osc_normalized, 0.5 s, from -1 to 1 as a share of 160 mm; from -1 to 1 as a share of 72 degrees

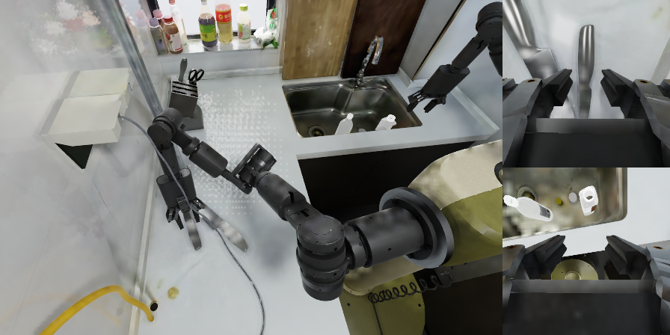R 447 -315 338, 12 -4 -99, -32 -95 0, 58. L 274 674 244, -30 3 -95, -18 98 9, 43. Camera -79 558 1008, 54 -16 -82, -28 -96 0

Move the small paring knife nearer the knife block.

[0.000, 0.000, 0.000, 0.000, 0.000, 0.000, -0.51, -0.094, -0.021, -0.170, -0.029, -0.006, 0.004, -0.16]
